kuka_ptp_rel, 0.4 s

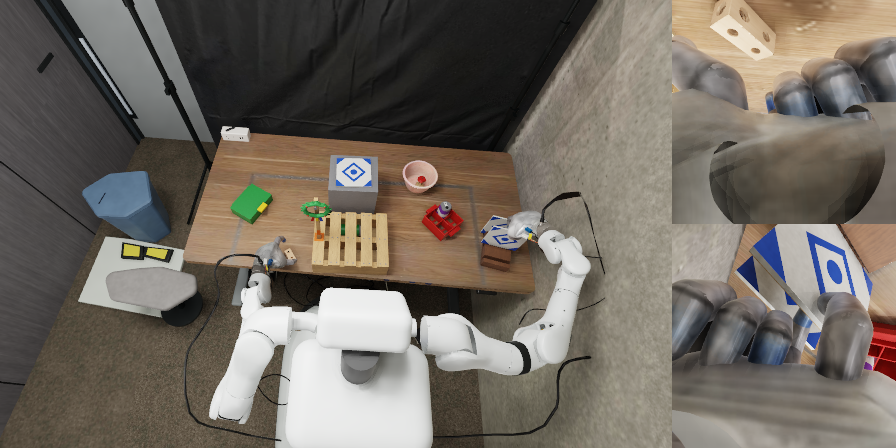R joints -70 -64 27 -73 -40 41 29, 486 -598 161, 2 -1 -100, -97 24 -2, 4, tips -42 -162 214, -44 -188 216, -19 -163 136, 2 -167 131, 22 -172 125. L joints 98 18 -7 -128 47 14 -13, 393 265 60, 28 -42 -86, 83 56 0, 85, tips -52 118 215, -56 222 216, -11 152 137, 10 155 132, 31 158 127. Camera -179 42 1379, 48 2 -88, 6 -100 1

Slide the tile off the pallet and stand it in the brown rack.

R: PTP_REL {A1 0.63, A2 0.42, A3 -1.51, A4 1.08, A5 -1.45, A6 0.08, A7 -1.96}
R: GRIP(0.0)
L: GRIP(86.8)
